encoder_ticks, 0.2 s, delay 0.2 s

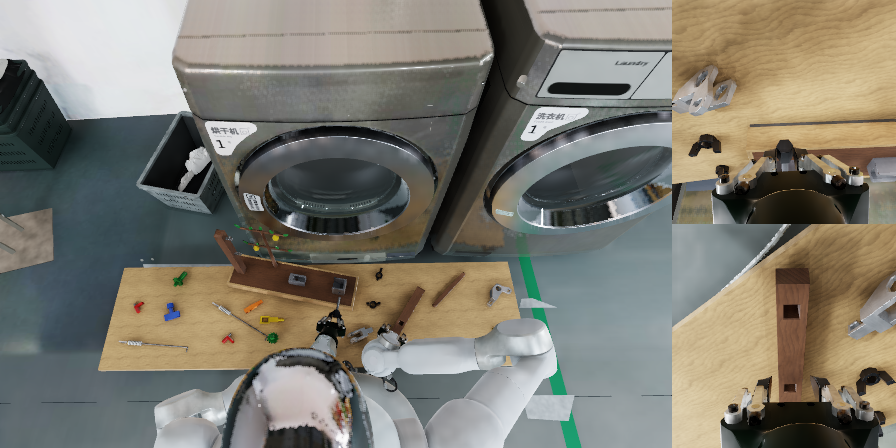R joints -9 45 -80 110 -70 -39 -77, 344 -223 159, 42 -28 -86, 57 82 1, 43. L joints 47 -65 40 -99 123 -16 58, 404 -25 175, 69 -17 -71, 23 97 -1, 17. Camera 41 -41 1491, 47 1 -88, -3 -100 -2
1951,2564,1142,3303,1253,1607,1168,43,2579,1303,2502,920,3445,1866,2711,17

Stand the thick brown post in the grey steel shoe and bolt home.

1890,2561,1206,3258,1236,1649,1194,45,2579,1303,2502,920,3445,1866,2711,0
